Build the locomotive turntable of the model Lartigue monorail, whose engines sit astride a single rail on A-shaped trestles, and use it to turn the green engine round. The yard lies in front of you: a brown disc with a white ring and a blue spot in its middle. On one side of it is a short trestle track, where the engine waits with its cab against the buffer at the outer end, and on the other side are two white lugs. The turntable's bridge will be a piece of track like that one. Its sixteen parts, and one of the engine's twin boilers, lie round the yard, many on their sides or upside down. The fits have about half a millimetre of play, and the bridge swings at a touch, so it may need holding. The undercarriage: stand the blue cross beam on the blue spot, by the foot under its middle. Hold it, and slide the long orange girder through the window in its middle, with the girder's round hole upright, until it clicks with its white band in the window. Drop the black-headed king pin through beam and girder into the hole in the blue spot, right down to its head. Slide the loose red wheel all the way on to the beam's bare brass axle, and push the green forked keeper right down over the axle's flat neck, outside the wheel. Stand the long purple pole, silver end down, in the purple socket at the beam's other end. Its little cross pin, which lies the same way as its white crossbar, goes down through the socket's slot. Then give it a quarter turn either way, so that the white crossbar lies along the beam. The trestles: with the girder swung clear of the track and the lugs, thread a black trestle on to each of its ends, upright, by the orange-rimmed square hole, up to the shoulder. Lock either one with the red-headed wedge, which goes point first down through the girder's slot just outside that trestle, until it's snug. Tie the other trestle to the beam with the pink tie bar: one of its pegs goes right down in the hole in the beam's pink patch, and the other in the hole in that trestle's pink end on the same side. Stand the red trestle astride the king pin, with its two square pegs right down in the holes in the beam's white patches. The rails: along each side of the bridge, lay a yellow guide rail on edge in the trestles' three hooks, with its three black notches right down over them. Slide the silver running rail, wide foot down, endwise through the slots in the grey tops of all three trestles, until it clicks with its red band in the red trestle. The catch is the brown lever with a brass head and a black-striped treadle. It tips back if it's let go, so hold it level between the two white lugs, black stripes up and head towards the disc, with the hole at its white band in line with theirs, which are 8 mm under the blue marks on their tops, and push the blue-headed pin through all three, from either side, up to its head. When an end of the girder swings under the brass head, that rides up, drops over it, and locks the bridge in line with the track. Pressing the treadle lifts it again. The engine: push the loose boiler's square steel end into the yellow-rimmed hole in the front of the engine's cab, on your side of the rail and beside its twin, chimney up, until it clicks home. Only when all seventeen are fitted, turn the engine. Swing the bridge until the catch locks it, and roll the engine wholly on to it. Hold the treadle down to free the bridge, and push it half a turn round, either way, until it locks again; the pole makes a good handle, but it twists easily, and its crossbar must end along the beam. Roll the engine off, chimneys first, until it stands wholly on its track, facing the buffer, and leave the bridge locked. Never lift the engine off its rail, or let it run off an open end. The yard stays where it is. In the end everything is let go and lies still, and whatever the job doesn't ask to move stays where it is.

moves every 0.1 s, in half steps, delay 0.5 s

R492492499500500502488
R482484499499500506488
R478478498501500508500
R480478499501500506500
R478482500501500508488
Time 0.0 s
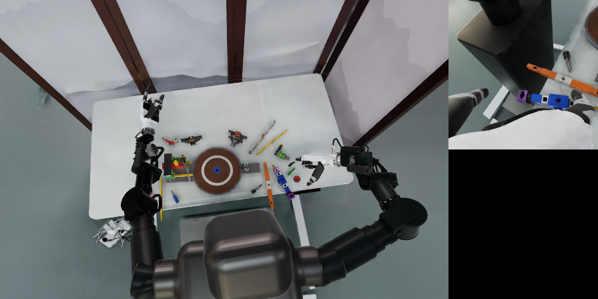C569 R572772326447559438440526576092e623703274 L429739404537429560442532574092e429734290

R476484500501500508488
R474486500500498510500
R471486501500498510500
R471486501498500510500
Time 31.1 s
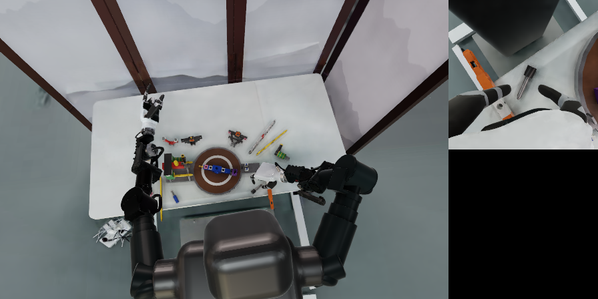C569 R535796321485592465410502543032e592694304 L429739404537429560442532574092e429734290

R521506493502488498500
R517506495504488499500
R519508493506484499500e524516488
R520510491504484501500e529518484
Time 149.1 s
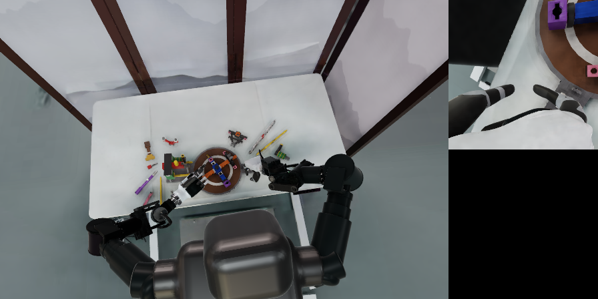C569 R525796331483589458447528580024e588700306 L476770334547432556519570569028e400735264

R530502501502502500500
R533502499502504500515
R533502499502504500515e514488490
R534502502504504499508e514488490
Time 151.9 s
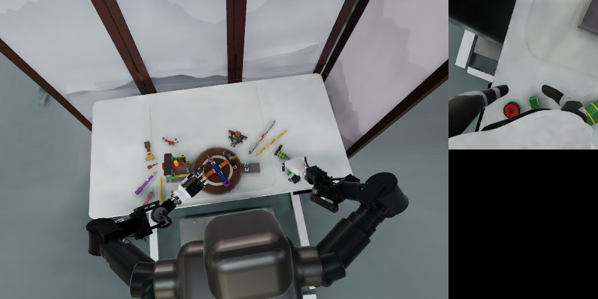C569 R566797333479595477457512589039e612696290 L476770334547432556519570569028e400735264

R529512497504504501500
R527510498502504500500
R527510496502504498500
R523508498504504499500e515514482
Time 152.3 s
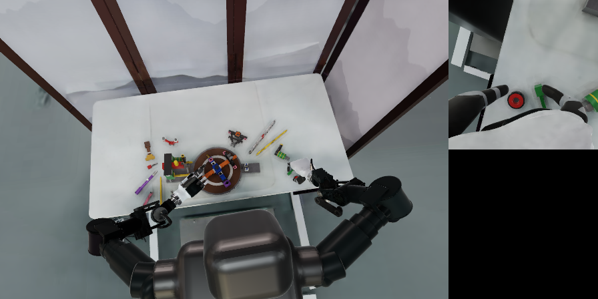C569 R571798333478596481459508591039e614697287 L476770334547432556519570569028e400735264

R521508497e515514480
R526514490500506498500
R521510493
R512504498
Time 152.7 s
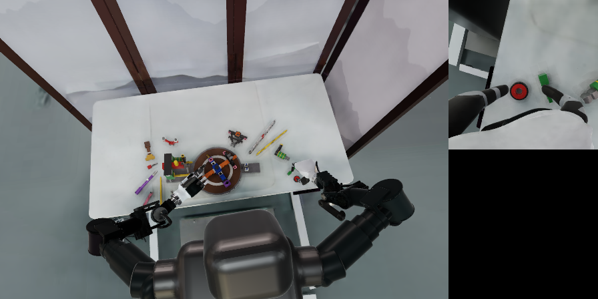C569 R575799333477596485461505592039e616698285 L476770334547432556519570569028e400735264

R508506499
R507510497502502500500
R505512497e508516491
R505512497e508518489
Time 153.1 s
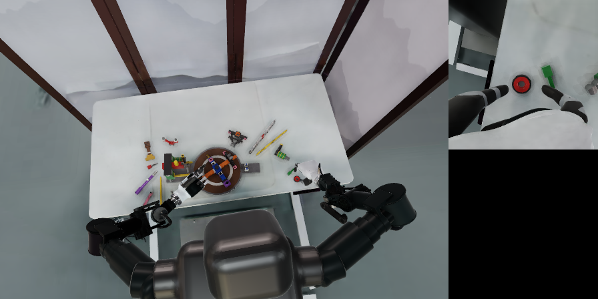C569 R578800333477596488463503593039e618700283 L476770334547432556519570569028e400735264

R512516490498502498500
R511514494
R507512497502502498500
R503512496
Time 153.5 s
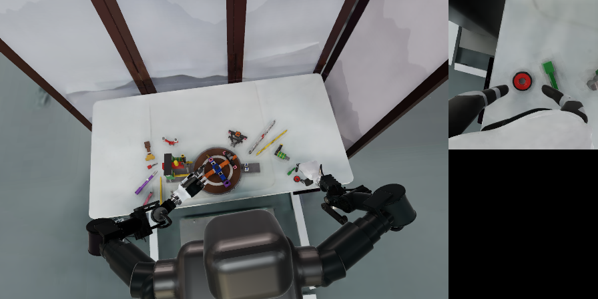C569 R579801334476596489464501593039e618701283 L476770334547432556519570569028e400735264

R503512494
R505512497e506516489
R505512497500502500500e508518487
R514518488
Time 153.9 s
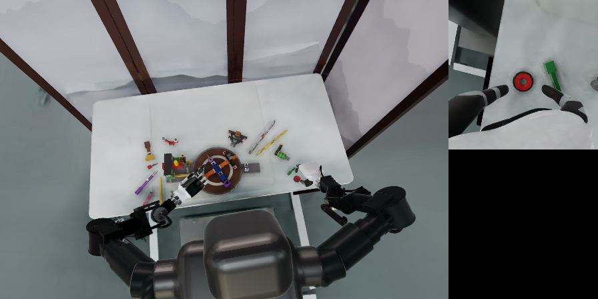C569 R580803333476597490464501593039e619703282 L476770334547432556519570569028e400735264

R509510493
R504504499
R502504498
hold
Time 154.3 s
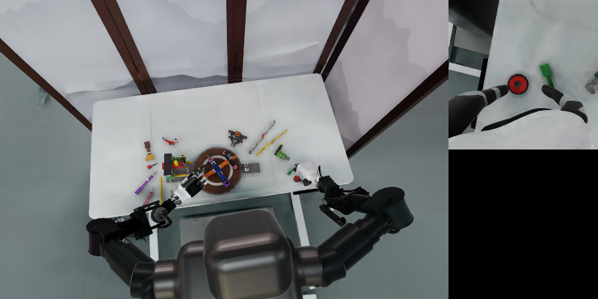C569 R579804334476597492464499593039e619705281 L476770334547432556519570569028e400735264

hold
hold
hold
hold
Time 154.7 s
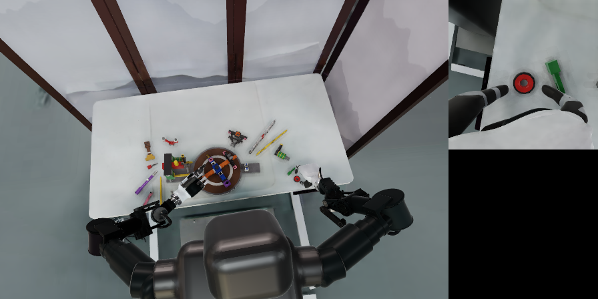C569 R580806332476597491465500594039e620707281 L476770334547432556519570569028e400735264

hold
R500506500
R498510500
R496508497
R498508498
R498510500e504516490
R498510500e506518489
R506518487
R503512492
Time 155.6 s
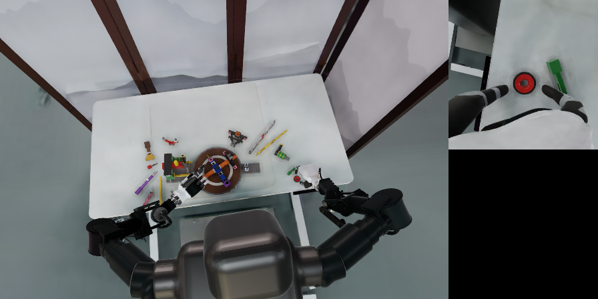C569 R580807332476597491466500594039e619708281 L476770334547432556519570569028e400735264

R498506498
R500504500502500500492
R500504502502500500492
R500504500500500500490
